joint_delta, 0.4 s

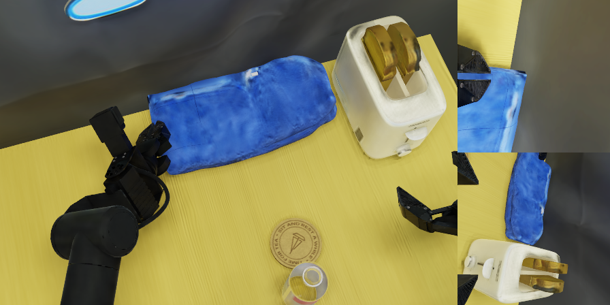R joints 25 -11 -31 -156 -3 72 41, 374 -328 205, 79 21 -57, 25 -97 0, 108. L joints -35 13 -32 -69 63 35 24, 647 61 36, 70 -29 -65, -4 -93 37, 10. Camera 163 66 1079, 35 -11 -93, -30 -95 0

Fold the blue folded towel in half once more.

L519534517436526534527490
